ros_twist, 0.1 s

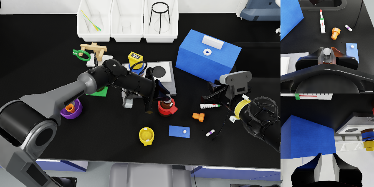R 340 -208 137, 82 31 -48, -30 95 9, 22. L 302 -46 120, 0 -79 -62, -100 0 0, 15. Camera -9 4 697, 48 6 -87, 4 -100 -4

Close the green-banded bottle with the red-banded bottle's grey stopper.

right_twist: {linear: {x: 0.000, y: 0.000, z: 0.000}, angular: {x: 0.00, y: 0.00, z: 0.00}}
right_gripper: {position: 0.022}
left_twist: {linear: {x: 0.000, y: 0.000, z: 0.000}, angular: {x: 0.00, y: 0.00, z: 0.00}}
left_gripper: {position: 0.000}
